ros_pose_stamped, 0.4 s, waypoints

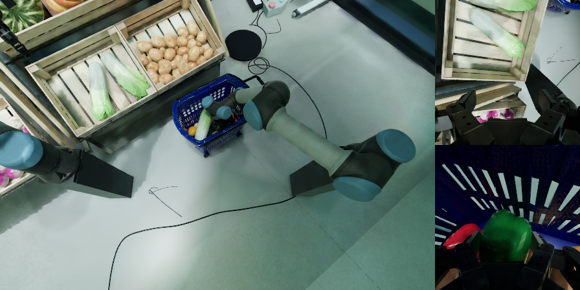R 371 -122 106, -25 -49 -83, -77 62 -14, 65. L 324 610 900, -3 3 -100, -67 -74 0, 85. Camera -221 -29 1475, 33 -1 -94, -1 -100 0
right_pose: {position: {x: 0.3712, y: -0.1225, z: 0.1056}, orientation: {x: 0.398, y: -0.871, z: 0.180, w: 0.224}}
right_gripper: {position: 0.0652}
left_pose: {position: {x: 0.3243, y: 0.6098, z: 0.9000}, orientation: {x: -0.932, y: 0.362, z: 0.020, w: 0.008}}
left_gripper: {position: 0.0849}

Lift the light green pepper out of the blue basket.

right_pose: {position: {x: 0.3818, y: -0.1121, z: 0.2725}, orientation: {x: 0.401, y: -0.871, z: 0.180, w: 0.220}}
right_gripper: {position: 0.0252}
left_pose: {position: {x: 0.3243, y: 0.6098, z: 0.8999}, orientation: {x: -0.932, y: 0.362, z: 0.020, w: 0.008}}
